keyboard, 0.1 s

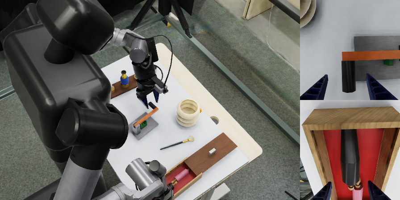R 59 1305 471, 22 96 18, -62 0 79, 48. L 10 1290 859, 22 89 -39, -74 -10 -66, 54. Camera 1369, 0 83 56, 100 0 0

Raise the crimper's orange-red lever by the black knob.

R> x1 L> f2
